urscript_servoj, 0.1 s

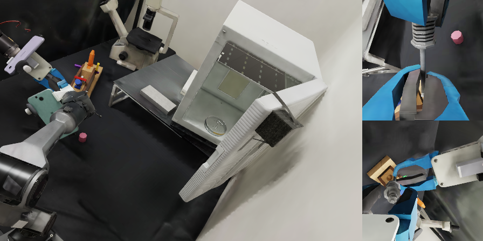R joints 22 73 -55 49 42 -50, 340 0 203, 43 70 -57, -16 69 71, 43. L joints 0 85 -62 -59 57 -95, 376 45 146, 40 -73 -56, -83 -3 -55, 5. Camera -174 -509 867, 74 13 -66, 47 -80 37
servoj([0.3898, 1.2763, -0.9669, 0.8623, 0.7413, -0.8666]) # right
rq_move(181) # right
servoj([0.0025, 1.4810, -1.0773, -1.0260, 0.9943, -1.6665]) # left
rq_move(246) # left

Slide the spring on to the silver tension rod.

servoj([0.3727, 1.2495, -0.9791, 0.8396, 0.7798, -0.8397]) # right
rq_move(179) # right
rq_move(255) # left
